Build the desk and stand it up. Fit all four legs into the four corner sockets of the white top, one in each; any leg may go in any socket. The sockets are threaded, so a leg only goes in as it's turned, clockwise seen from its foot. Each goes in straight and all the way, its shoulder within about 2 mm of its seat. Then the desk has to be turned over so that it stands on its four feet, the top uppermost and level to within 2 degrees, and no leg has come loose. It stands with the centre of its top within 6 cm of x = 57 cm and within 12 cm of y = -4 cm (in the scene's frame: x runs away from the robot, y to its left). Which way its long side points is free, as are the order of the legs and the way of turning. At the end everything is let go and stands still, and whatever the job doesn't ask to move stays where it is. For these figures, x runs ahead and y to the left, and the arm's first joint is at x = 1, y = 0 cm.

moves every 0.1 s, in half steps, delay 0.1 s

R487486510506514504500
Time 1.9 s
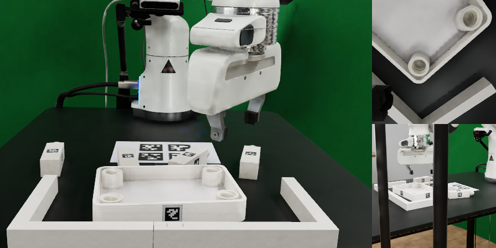C515 R519542400500600507558495581080e496417487

R473472519514528509500
R462456528520540514500
R459442531522546517500
R459432533522548517500
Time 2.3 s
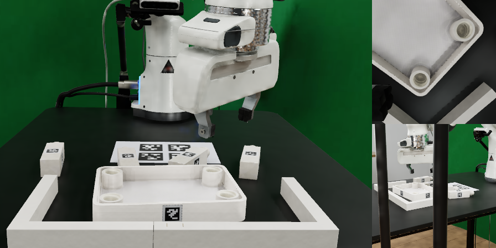C515 R514540403497599515570491570080e496416488

R461430537522548517500
R461432539522548517500
R461436539524548517500
R463438538524550517500
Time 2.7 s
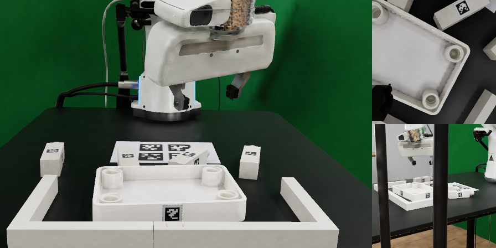C515 R507531408493596528586492551080e495413491

R465440537524550517500
R466440535523550515500
R469440536522550513500
R469438536522550513500
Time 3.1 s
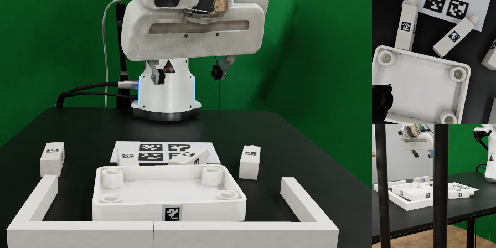C515 R500524413492591541596496528080e494412493

R469438536522552513500
R482452524516538509500
R495466515508524503500
R505480507504512500500
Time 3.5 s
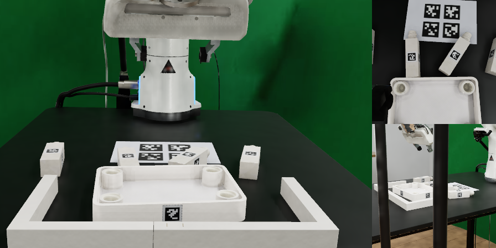C515 R495518417495586550600501509080e493411493

R509486507502508499500
R509486507501506497500
R509486505501506497500
R509486505
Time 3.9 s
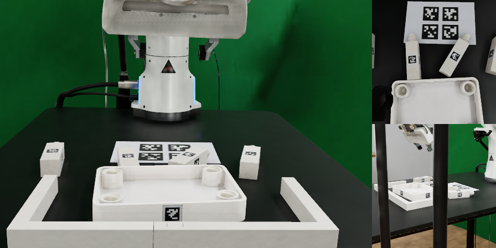C515 R496518417496586551600501507080e493411494

R505488502
R503492501
hold
hold
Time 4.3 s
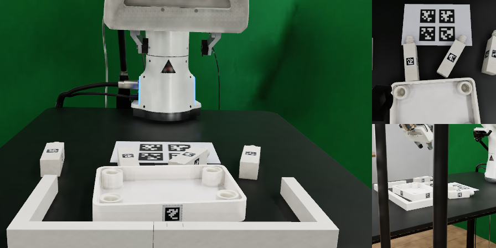C515 R496516417497586551600500505080e493411494

hold
R501504502
R501504502
R501504502
R501504502
R501504502
R501504502
R501504502
R503532512502512499478
R505560519502524499478
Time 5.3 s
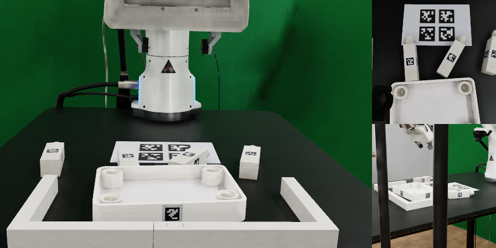C515 R497516418498586551600500504069e493411494

R504566520500524500489
R500582522501528502500
R498588522500532500500
R496576517500528500500
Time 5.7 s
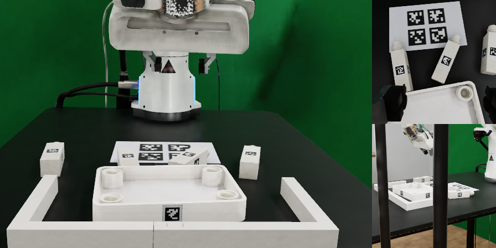C515 R499527422505585553599500490058e493412492

R495580519500530500500
R495582521500534500500
R496570517498530501500
R495574519498530501500
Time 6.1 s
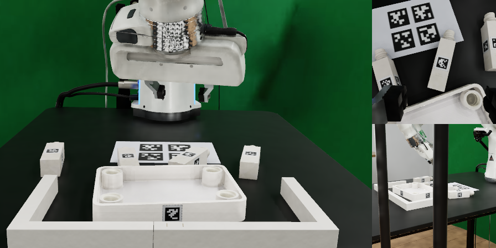C515 R500538426514584553597500474058e493415489

R497572519498528501500
R496568517498528501500
R494550511498520501500
R495542510498514501500
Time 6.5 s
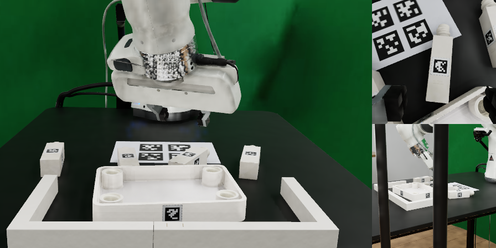C515 R501548429521584551592501461058e492417486

R497536508497510499500
R498532507497508499500
R497530508497506499500
R497528508
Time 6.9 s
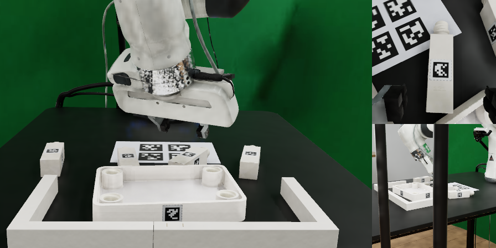C515 R501552431523583550590501457058e492418484

R498526505
R498526505496504500500
R500524504
R500522504
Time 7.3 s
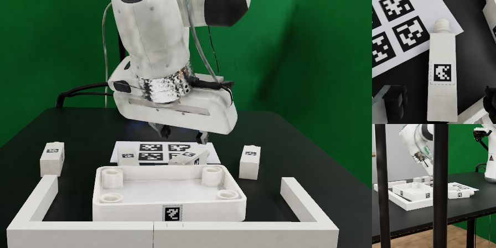C515 R501555432524583550590501455058e493419483

R499516503
R498512501
R497508499
R497508497
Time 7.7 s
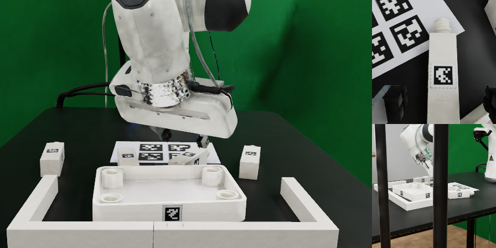C515 R502556433524583550589501455058e493420483

R497508497
R497508497
R497506499
R497504499
hold
